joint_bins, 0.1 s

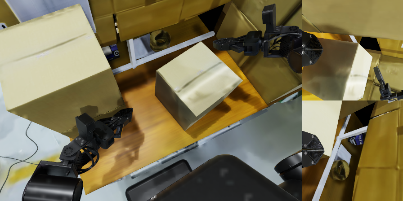R joints 8 -56 -26 -101 -42 42 49, 493 -432 293, 67 52 -52, 53 -83 -15, 0. L joints 3 32 -11 -136 26 49 -34, 383 10 257, 38 -84 -38, -88 -46 15, 0. Camera 162 25 896, 34 -16 -93, -42 -91 0

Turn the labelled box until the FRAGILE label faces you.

129 127 128 129 128 129 129 0 126 126 123 128 126 130 130 0
